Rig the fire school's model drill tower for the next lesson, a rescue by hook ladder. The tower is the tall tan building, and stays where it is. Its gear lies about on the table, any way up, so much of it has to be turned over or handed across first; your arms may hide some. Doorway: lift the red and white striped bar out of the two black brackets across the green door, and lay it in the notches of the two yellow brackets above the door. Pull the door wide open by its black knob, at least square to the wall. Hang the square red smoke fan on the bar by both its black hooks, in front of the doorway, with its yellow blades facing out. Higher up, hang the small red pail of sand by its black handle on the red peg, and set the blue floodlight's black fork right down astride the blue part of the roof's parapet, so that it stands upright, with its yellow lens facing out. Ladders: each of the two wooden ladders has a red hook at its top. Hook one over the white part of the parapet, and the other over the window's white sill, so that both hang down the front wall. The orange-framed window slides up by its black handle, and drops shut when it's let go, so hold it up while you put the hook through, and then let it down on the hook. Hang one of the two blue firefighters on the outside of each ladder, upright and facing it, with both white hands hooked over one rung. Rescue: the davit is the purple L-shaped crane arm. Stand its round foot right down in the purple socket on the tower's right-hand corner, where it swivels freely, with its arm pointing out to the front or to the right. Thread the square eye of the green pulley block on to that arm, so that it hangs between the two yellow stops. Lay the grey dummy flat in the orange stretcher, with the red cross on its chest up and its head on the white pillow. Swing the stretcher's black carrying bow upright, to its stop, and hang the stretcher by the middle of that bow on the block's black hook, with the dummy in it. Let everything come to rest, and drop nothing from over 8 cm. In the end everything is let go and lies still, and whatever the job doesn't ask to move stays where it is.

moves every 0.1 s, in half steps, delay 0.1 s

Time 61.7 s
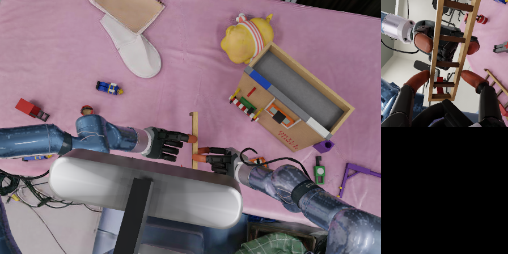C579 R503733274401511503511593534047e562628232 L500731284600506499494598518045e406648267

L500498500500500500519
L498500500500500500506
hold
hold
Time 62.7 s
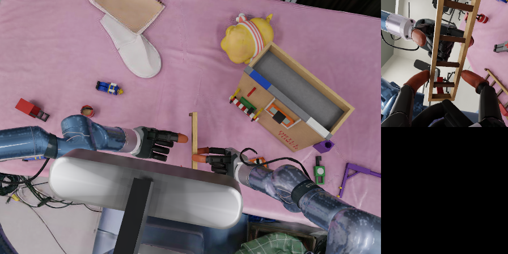C579 R503733273401511503511593534047e562628232 L493729284600506497495598521057e399647264

L483460517522510488500
R498498502497502507490 L493450518526514487505
R499496504496504513490 L497448517528514489505
R499490506494504521490 L497450517528514489505
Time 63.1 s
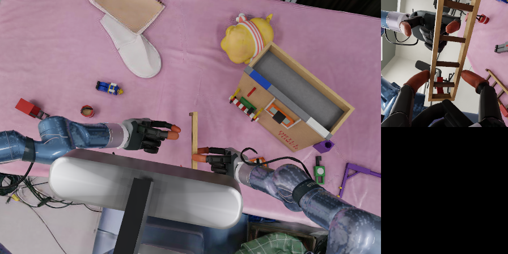C579 R503733274400508503509594533047e563629232 L490721287599499488505593537058e390645260

R498486509493504528490 L498452513529516491500
R496480513492506532490 L498456513527512491500
R497478515488508537490 L500456510527512493500
R497476517489508539490 L498456511529514495505
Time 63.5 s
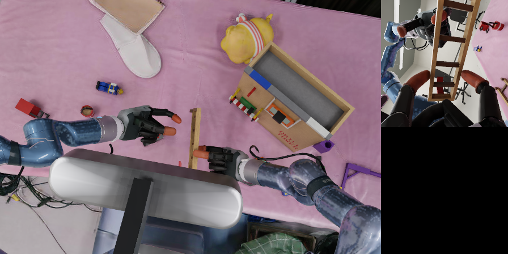C579 R502729276401488508491596527047e569636231 L489712289597496477516583554059e386643256

R495476517491506538490 L498454511531516494505
R495474517489506541490 L500456510533516494505
R495476517489508541490 L500456510533516494500
R495478517491508538490 L499458508534516496500
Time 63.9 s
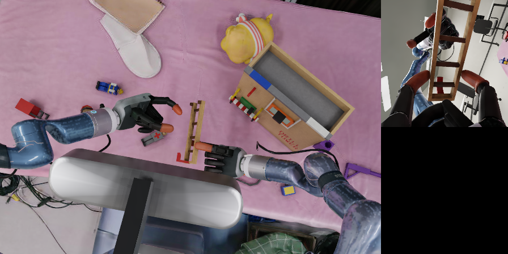C579 R502724280409462515466592521047e574647232 L489703291594500465526567569060e383641253

R495476515491506538490 L498460511533514494500
R496478513490506534490 L498464509536516495500
R496482511492506532490 L498466509534514498500
R497488507495504525490 L498470511535514500500
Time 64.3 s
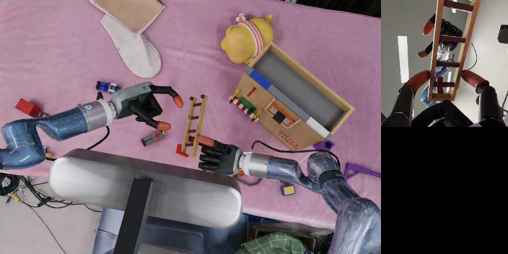C579 R501720283422442522445581517047e576658232 L489695292589507455537548580060e380640251

R499494504495504519490 L498472509536516499500
R500496502498502511490 L496476509535514500500
L495480507535514500500
L497482507535514500500
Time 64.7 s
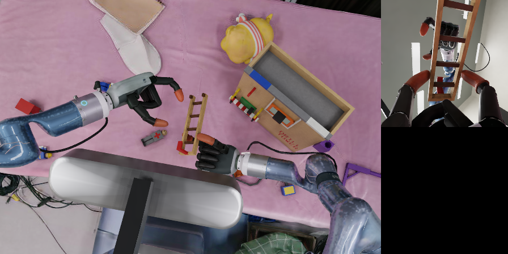C579 R501719284429435526436575516047e576665231 L488689293583520448546526585061e379640249

L499482506535514500500
L499486506535514500500
L499488506536514499500
L499492506536514499500
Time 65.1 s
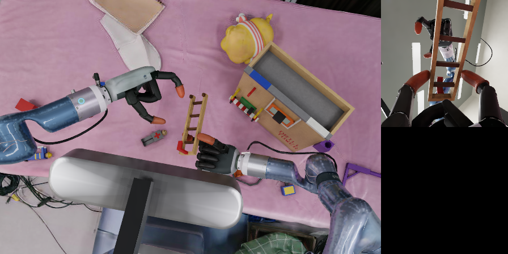C579 R501719284429434526436575517047e576665231 L488686294578533447554507584061e378642248

L499494506535514500500
L499498506535514502500
L499500506535514502500
L499502506535512502500
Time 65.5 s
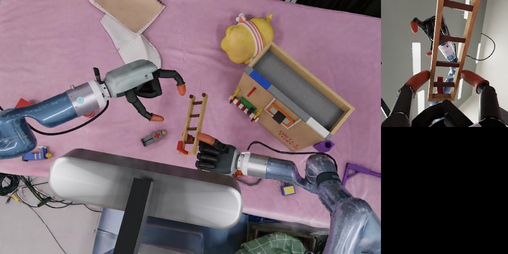C579 R501719284429434525436575517047e576665231 L488685295571549450564484575061e377647249

L499504504535512502500
L501506506535514500500
L501508506535514500500
L503514504535514500500
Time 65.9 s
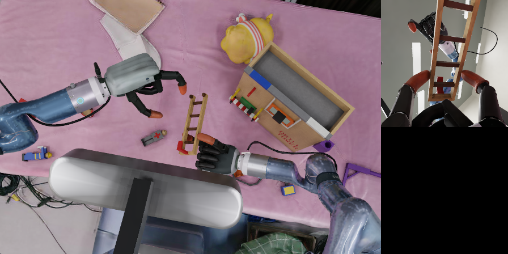C579 R501719284429434525436575517047e576665231 L488686297566562458571467562061e377653250

L503514504535514500500
L503518506535512500500
L505518503536514499500
L505522503535514500500
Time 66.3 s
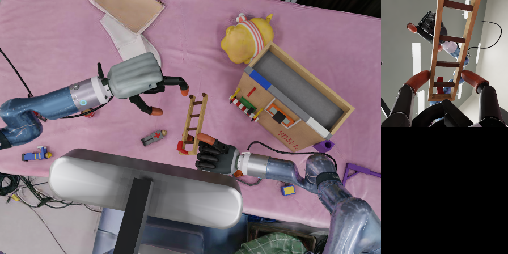C579 R501719284429434525436575517047e576665231 L488690298562572470576453545061e379660251

L505526503535514500500
L506530501536514499500
L508532501536514497500
L510534500534516496500
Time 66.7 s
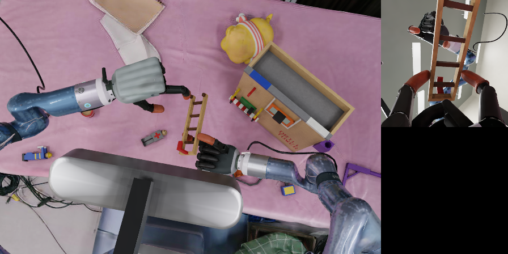C579 R501719284429434525436575517047e576665231 L489695299560578485579444523061e382667253

L512538500534516498500
L513542495530514497500
L513538494524512496500
L511532492518508497500
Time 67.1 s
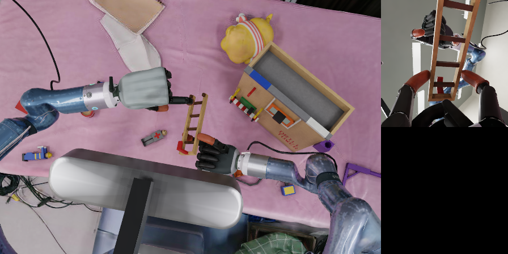C579 R501719284429434525436575517047e576665231 L491703299561579498579439501061e389676256

L513522494510506498500
L514518497
L512516498
L509514496
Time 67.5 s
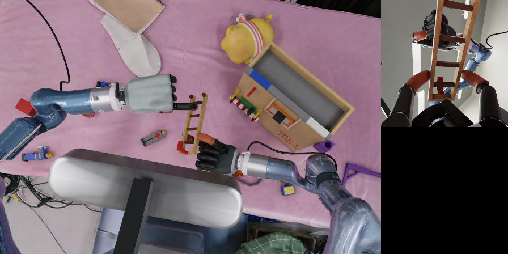C579 R501719284429434525436575517047e576665231 L494708299562579501579438495061e393680257

L508514499
L506512499502500502500
L506512497
L508512497
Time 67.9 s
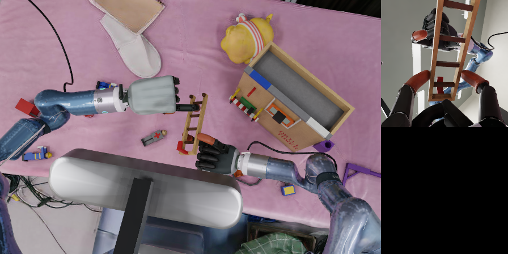C579 R501719284429434525436575517047e576665231 L495710298562579501579439494061e394681257

L506512499
L502508500
L500504500
hold
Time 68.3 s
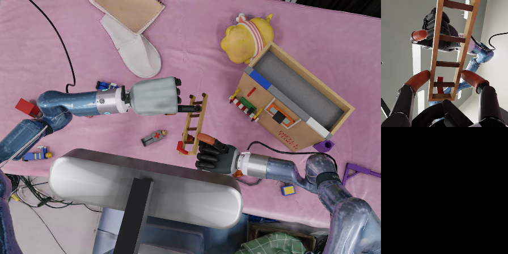C579 R501719284429434525436575517047e576665231 L496711298561579502579439494061e395682257

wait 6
L504506499
L508510499
L508508499502502500500
L508508499
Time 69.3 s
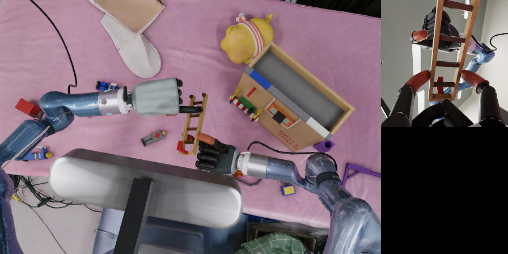C579 R501719284429434525436575517047e576665231 L497712298561579501579439494061e396683257

L508508499
L508508499
L508508501
L508510501
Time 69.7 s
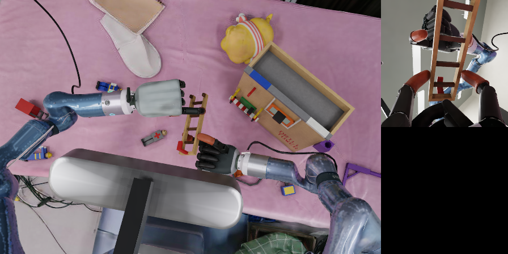C579 R501719284429434525436575517047e576665231 L498714298561579501579439493061e398684257

L508510501
L508510501
L508510499
L506508499
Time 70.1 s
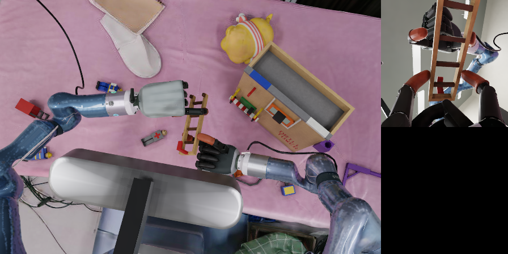C579 R501719284429434525436575517047e576665231 L500716298561579501579439493061e400685257

L506508501
L508510501
L506506501
L502502500502502500460
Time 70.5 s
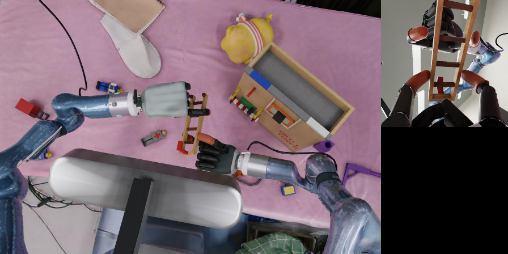C579 R501719284429434525436575517047e576665231 L501718298561579501579439493061e402687258

L500500500502500500460
L502498500500500500460
L502498500500500500460
L502498500500500500460
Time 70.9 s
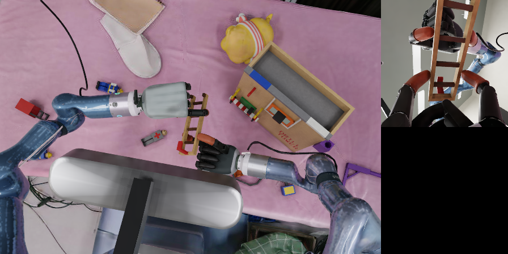C579 R501719283429434525436575516047e576665231 L501718298561579502579439492045e403687258

L502498500
L500498500
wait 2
R498500500500500498523
R498500500500500498523
R500502500500500500516
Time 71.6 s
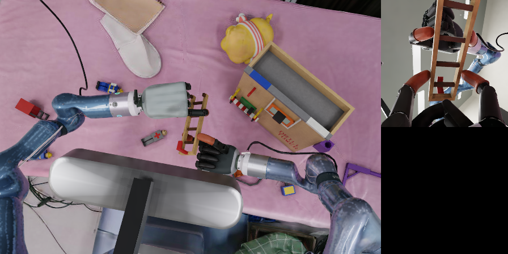C579 R501718284429434526436575516047e576665231 L501718298561579502579439492045e402687258

R502500500500500500506
hold
hold
hold
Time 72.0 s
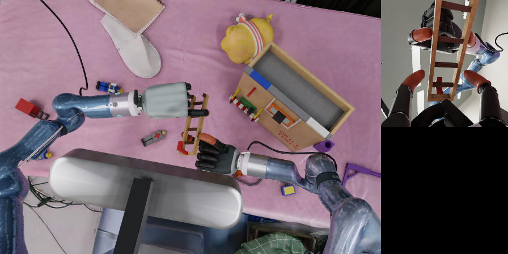C579 R501719284429434526436575517059e576665231 L501718298561579502579439492045e402687258

R513512495
R526524489
R534534486
R530530486500500502500
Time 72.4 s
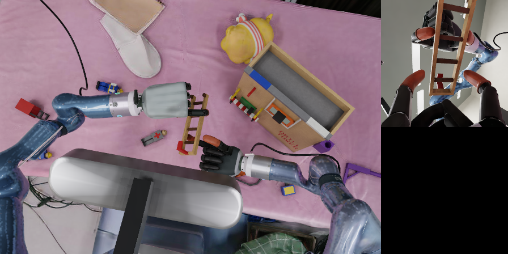C579 R504722282429435525437576517059e577667230 L501718298561579502579439492045e402687258

R524526489
R519522492
R515516493
R504504497500500502496
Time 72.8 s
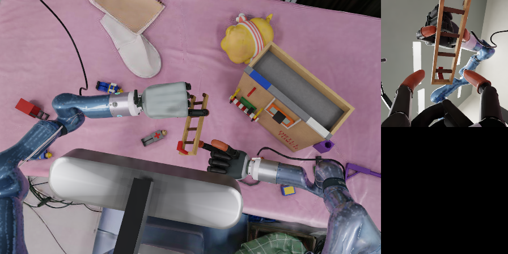C579 R509726281429434525436575517059e577672228 L501718298561579502579439492045e402687258

R494496501
R491492504
R491490506
R493490507
